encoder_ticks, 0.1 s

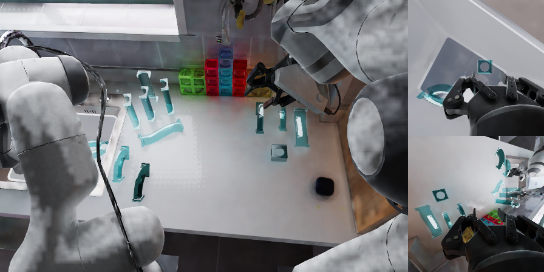R joints 19 -2 -11 -139 47 131 -17, 469 -53 401, 0 57 -82, 18 81 56, 64. L joints 26 57 22 -106 -26 144 31, 338 647 62, -23 -10 -97, -50 86 3, 69. Camera -106 -12 1117, 53 11 -84, 10 -99 -6
2261,2027,1928,469,2585,3543,1857,64,2343,2694,2293,840,1754,3685,2405,69

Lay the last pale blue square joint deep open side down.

2261,2027,1928,469,2585,3543,1857,64,2363,2717,2278,864,1751,3672,2419,70
